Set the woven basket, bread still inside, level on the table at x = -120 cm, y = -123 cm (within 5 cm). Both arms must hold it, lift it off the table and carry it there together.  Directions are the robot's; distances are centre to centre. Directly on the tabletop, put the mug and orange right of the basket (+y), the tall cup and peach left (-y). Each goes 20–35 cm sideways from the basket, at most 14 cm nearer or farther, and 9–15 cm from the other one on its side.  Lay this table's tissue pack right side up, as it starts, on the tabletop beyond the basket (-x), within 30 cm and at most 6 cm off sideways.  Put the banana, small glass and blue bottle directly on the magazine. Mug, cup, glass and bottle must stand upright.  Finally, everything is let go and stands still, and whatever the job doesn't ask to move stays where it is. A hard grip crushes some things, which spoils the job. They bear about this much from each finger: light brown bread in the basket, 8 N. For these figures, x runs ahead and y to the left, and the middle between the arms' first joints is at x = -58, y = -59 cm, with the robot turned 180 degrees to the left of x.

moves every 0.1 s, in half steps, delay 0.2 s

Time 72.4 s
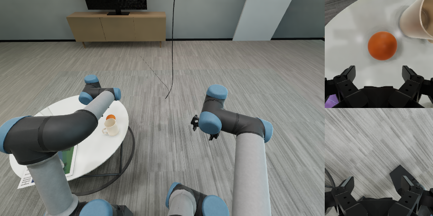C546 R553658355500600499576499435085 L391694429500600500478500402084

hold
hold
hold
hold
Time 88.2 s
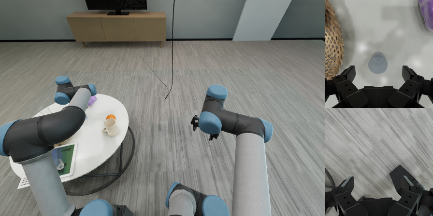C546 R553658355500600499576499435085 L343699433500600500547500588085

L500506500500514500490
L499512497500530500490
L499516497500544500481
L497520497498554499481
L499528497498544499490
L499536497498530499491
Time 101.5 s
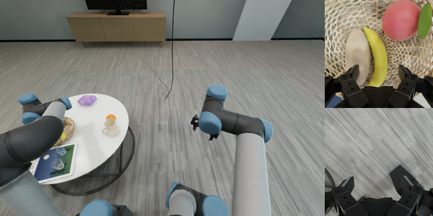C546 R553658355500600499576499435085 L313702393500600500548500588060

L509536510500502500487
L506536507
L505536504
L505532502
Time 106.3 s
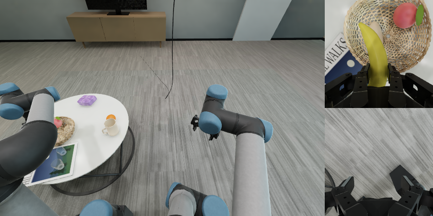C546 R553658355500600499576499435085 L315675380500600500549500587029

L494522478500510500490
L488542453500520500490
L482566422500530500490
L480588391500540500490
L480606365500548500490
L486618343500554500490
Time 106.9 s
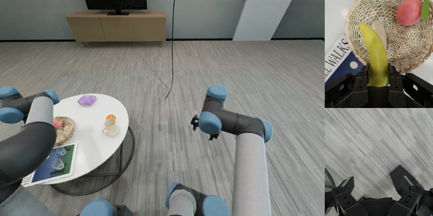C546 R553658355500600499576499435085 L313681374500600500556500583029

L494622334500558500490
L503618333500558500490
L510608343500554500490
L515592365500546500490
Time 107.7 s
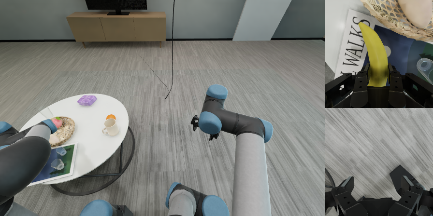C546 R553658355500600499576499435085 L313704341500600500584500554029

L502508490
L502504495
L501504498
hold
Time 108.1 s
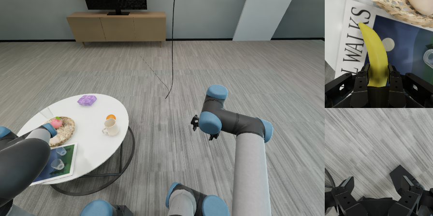C546 R553658355500600499576499435085 L313706338500600500586500551029

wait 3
L500510500
L500518500
L500528500
L500534500
L500528500
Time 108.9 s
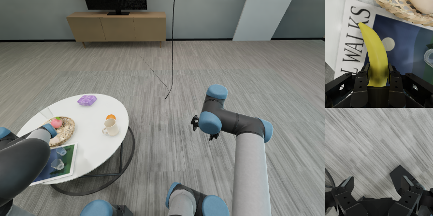C546 R553658355500600499576499435085 L313707338500600501586500551029

L500524500
L500518500
L500514500
L500512500
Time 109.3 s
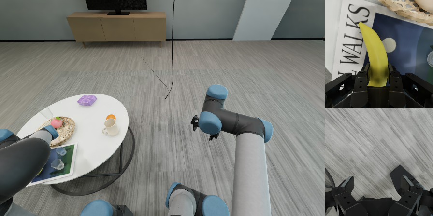C546 R553658355500600499576499435085 L313710338500600501586500551029

L503508499
L503508499
L501506498498500499522
L500506500498500499522
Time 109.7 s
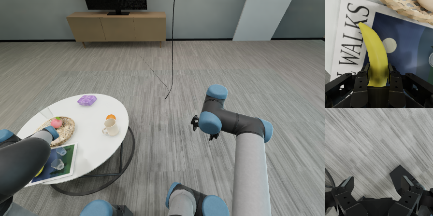C546 R553658355500600499576499435085 L313711338500600501586500551029

L500504500498500499522
L500504500500500500522
L500492500500500500515
L499480502
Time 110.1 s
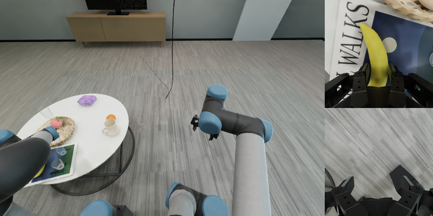C546 R553658355500600499576499435085 L313712338500600500586500551050

L499462508500500500534
L498446514500500500534
L498448514499500502534
L499454513499500502534
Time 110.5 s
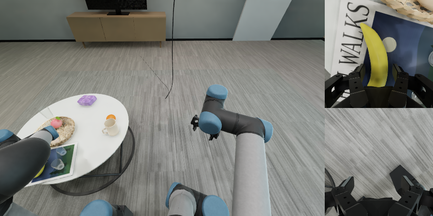C546 R553658355500600499576499435085 L313709338501600500586499551051

L498468510499500502520
L499478506500500500506
L499486506
L500490504
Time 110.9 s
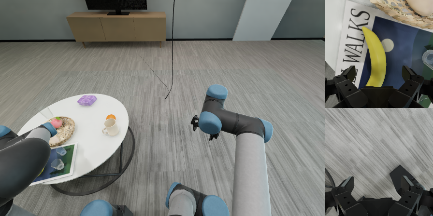C546 R553658355500600499576499435085 L313705339500600500586500551085

L500492504
L498492504
L498494504
L499494502
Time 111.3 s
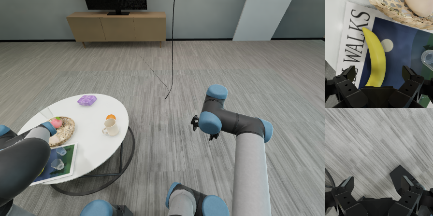C546 R553658355500600499576499435085 L313704339501600500586500551085

hold
hold
hold
hold
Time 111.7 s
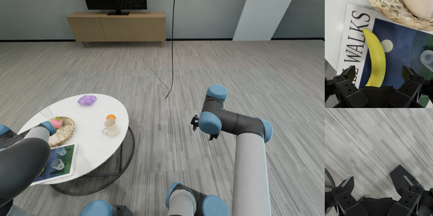C546 R553658355500600499576499435085 L313703339500600500586500551085

L494498519502502501500
L473490571507508505500
L449476648512514507500
L427466732519522511500
L437472704518520508500
L437468754522524510500
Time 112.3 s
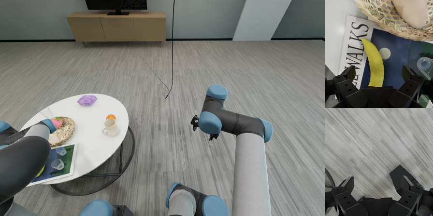C546 R553658355500600499576499435085 L309701350498600503588500548085

L444470783524526510500
L460478731520522509500
L468480748520524509500
L481484729520522509500
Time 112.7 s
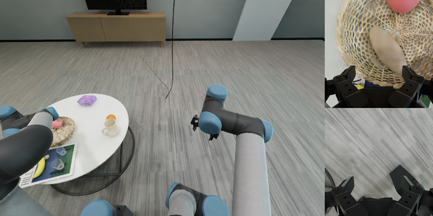C546 R553658355500600499576499435085 L301696381495599513592500540085

L489490696516520507500
L496496640513514506500
L497502586507510503500
L500506546504506502500
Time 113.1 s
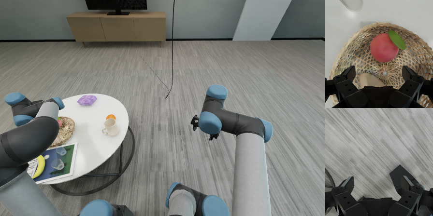C546 R553658355500600499576499435085 L299693406493597521595500532085

L499508522
L500508511
L499510506
L498508504
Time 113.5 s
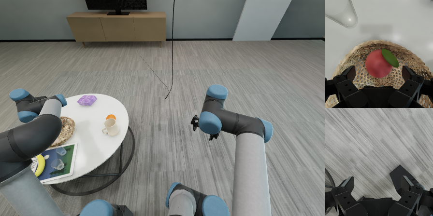C546 R553658355500600499576499435085 L299693412493597523596500529085

L499508502
L498504499
hold
hold
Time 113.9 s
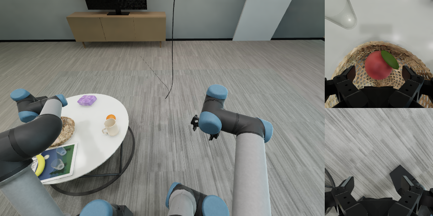C546 R553658355500600499576499435085 L299694412493597523596500529085

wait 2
L501510498
L500520500
L500530500
L500540500
L501544498
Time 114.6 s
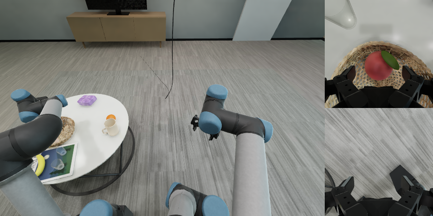C546 R553658355500600499576499435085 L299695412493597523596500529085

L501546498
L501548498
L501548498
L501548498
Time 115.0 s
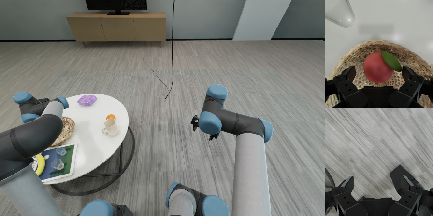C546 R553658355500600499576499435085 L299700413493597523596500529085

L501548498
L502548496
L502548496
L502540496
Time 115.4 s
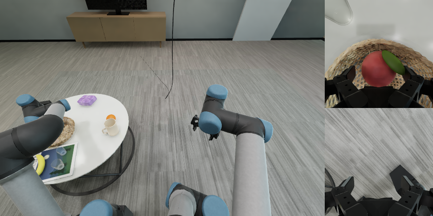C546 R553658355500600499576499435085 L299706413493597523596500529085

L503532497
L503524499
L501516498
L501512498498498499460
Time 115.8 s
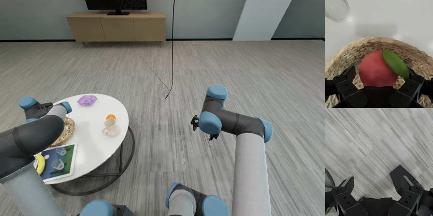C546 R553658355500600499576499435085 L299709413493597524596500529085

L501508498498498499460
L501506498498498499460
L503506499
L503504499500500500460
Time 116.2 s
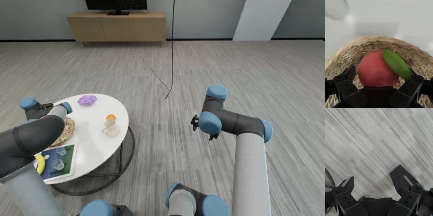C546 R553658355500600499576499435085 L299710412493597523596500529070

L503504499500500500460
L503502499500500500460
L503502499501500498460
hold
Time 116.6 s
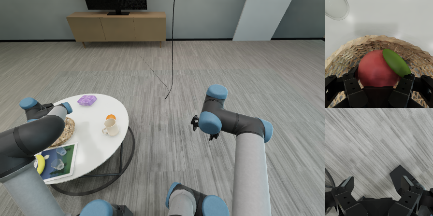C546 R553658355500600499576499435085 L299710412492597523596500530064

hold
hold
hold
L499476497
L496450498
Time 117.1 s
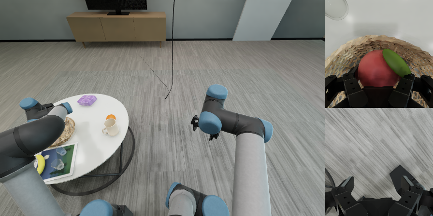C546 R553658355500600499576499435085 L299711413493597523596500530064

L477410497
L458370497
L428350495
L434374495
L417372494
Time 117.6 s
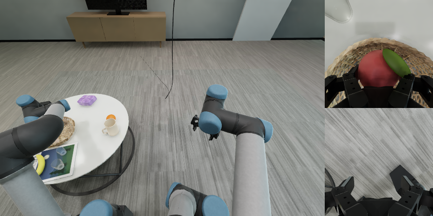C546 R553658355500600499576499435085 L297701412494597522596499530064

L434402495
L451426496
L469450497
L482470496
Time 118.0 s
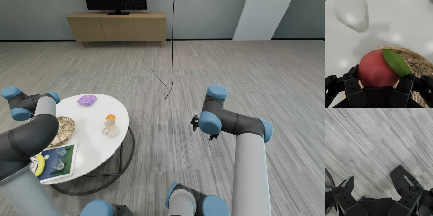C546 R553658355500600499576499435085 L289688412494597523595499530064

L490482498
L492488499
L494490499
L494492499
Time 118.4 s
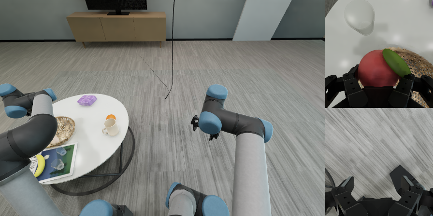C546 R553658355500600499576499435085 L287685412494597523595499530064

L496494498
L496496498
hold
hold
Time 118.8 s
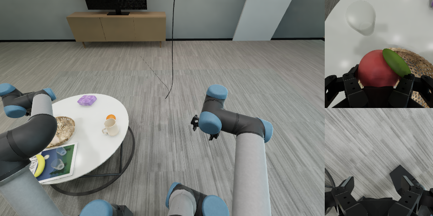C546 R553658355500600499576499435085 L287685412493597523596499530064

L480510502499496502490
L432538505499484502490
L369578504500470500490
L318618497500458500490
L296640487500452500490
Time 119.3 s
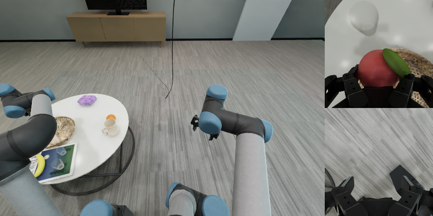C546 R553658355500600499576499435085 L282687412492597523595500533064

L321630481500458500490
L371598481500470500490
L421564485498480499490
L458538491498490499490
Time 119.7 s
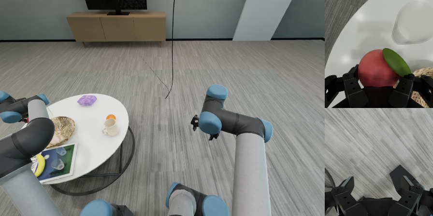C546 R553658355500600499576499435085 L259701411488597522587500549064

L481520494
L493512497
L498508499
L500506500
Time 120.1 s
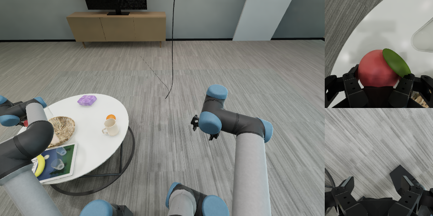C546 R553658355500600499576499435085 L254705410487597521585500553064

L502504501
hold
hold
hold
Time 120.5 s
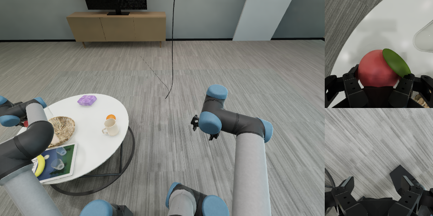C546 R553658355500600499576499435085 L254706410487597520585500553064

hold
L502508501
L500518500
L502526501
L502532501
L502530501
L501524503
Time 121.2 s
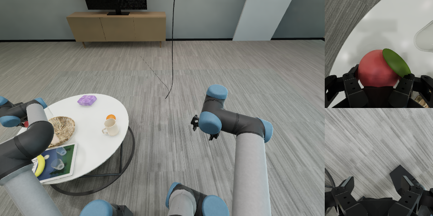C546 R553658355500600499576499435085 L254708409487597520585500553064

L501518503
L501512503
L501510503
L501508503
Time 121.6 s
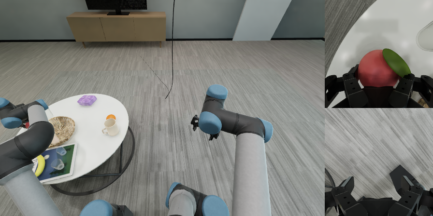C546 R553658355500600499576499435085 L254711409487597520585500553064

L501506503500500500521
L502506501500500500521
L502506501500500500521
L502504501500500500521
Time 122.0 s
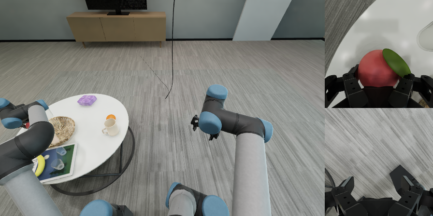C546 R553658355500600499576499435085 L254711410487597520585500553064

L502482501500500500515
L499460502
L506424496
L509388493
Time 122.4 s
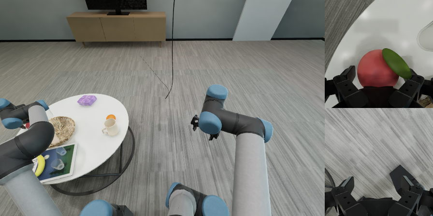C546 R553658355500600499576499435085 L254711410488597520585500553085

L508394492
L507408494
L503434497
L501454498
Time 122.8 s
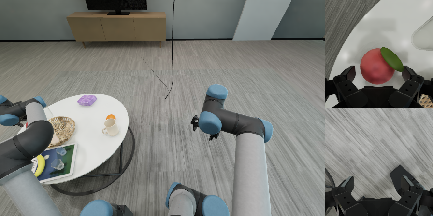C546 R553658355500600499576499435085 L255702409488597520585500553085

L500468500
L500474500
L500478500
L499480502
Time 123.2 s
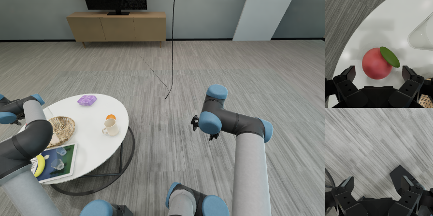C546 R553658355500600499576499435085 L255699409488597520585500553085

L499484502
L499490502
L500496500
hold
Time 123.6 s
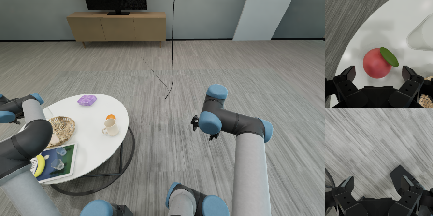C546 R553658355500600499576499435085 L255696409487597520585500553085

L500504500
L500506500
L500506500
L500506500
L500506500
L500506500
L500506500
L500506500
L500506500
L501506498
L501506498
L501504498
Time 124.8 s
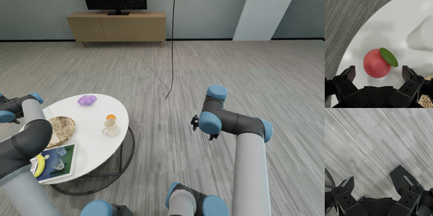C546 R553658355500600499576499435085 L255696409487597520585500553085

hold
hold
hold
hold
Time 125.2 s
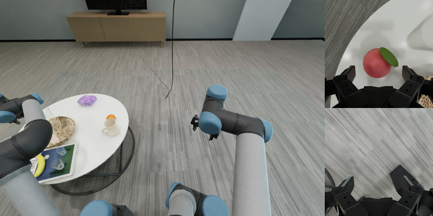C546 R553658355500600499576499435085 L255697409487597520585500553085

L501500498500502500500
L505502493496510494500
L515506487490520487500
L526508476485534478500
L537508466482544470500
L548506455481554463500
L556502446482560457500
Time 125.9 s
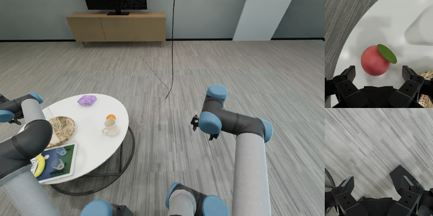C546 R553658355500600499576499435085 L258698407495598517589497545085

L563494440485560454500
L567488437490558452500
L566482439493552456500
L558480447496544459500
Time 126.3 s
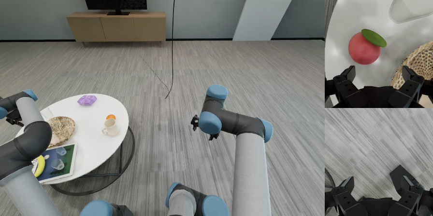C546 R553658355500600499576499435085 L265698401516598508596483522085

L544482458498532469500
L530486472500522480500
L517490481500512489500
L507494488501506494500
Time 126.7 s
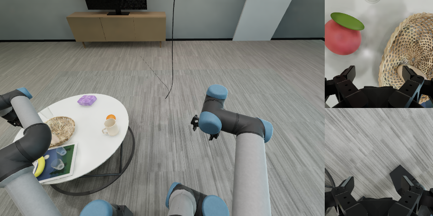C546 R553658355500600499576499435085 L272697395532595502595468506085

L503496493
L500496496
L497496497
L497498497
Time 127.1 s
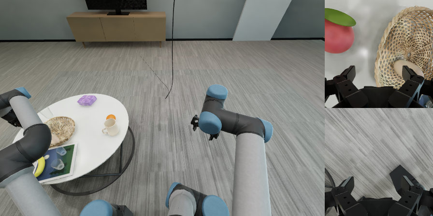C546 R553658355500600499576499435085 L273696394534594501594466503085

hold
hold
hold
R498498505
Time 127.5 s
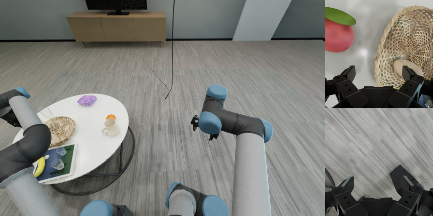C546 R553658355500600499576499435085 L273696394535594501594465503085

R491490526502498501500
R480476557504494500500
R462462597508492501500
R437450639512488503500
R407444678515484505500
R368442713518480508500
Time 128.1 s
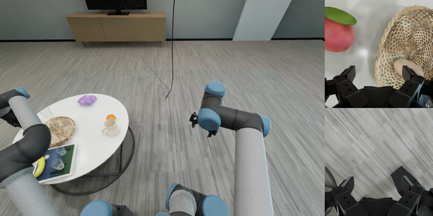C546 R550655363500600501577500436085 L272696394535594501594465503085

R386456675515484506500
R348462693516482509500
R302472708517480512500
R331480666513482510500
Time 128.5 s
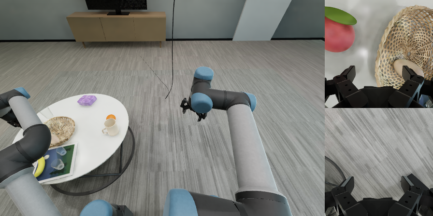C546 R537649385497600507581506442085 L272696394535594501594465503085

R274492683514480513500
R322498632511484509500
R259512648511480514500
R309512608510484511500
